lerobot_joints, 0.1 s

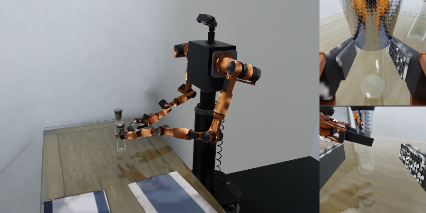R joints 88 -75 -113 -91 -23 -1 36, 463 -149 126, 92 39 -10, 39 -92 0, 71. L joints -107 -88 153 -74 -8 11 -8, 574 -85 108, 51 -79 -34, -84 -54 -1, 42. Camera 940 1680 956, -32 -88 -34, -94 34 0
{"right_j1.pos": 88.5, "right_j2.pos": -74.8, "right_j3.pos": -113.0, "right_j4.pos": -90.9, "right_j5.pos": -22.8, "right_j6.pos": -0.5, "right_j7.pos": 36.4, "right_grip.pos": 98, "left_j1.pos": -107.2, "left_j2.pos": -87.7, "left_j3.pos": 152.8, "left_j4.pos": -74.2, "left_j5.pos": -8.1, "left_j6.pos": 11.0, "left_j7.pos": -8.2, "left_grip.pos": 58}

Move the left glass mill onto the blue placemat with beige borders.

{"right_j1.pos": 88.3, "right_j2.pos": -74.8, "right_j3.pos": -112.9, "right_j4.pos": -90.9, "right_j5.pos": -22.9, "right_j6.pos": -0.7, "right_j7.pos": 36.3, "right_grip.pos": 100, "left_j1.pos": -107.2, "left_j2.pos": -87.7, "left_j3.pos": 152.8, "left_j4.pos": -74.3, "left_j5.pos": -8.1, "left_j6.pos": 11.1, "left_j7.pos": -8.2, "left_grip.pos": 0}
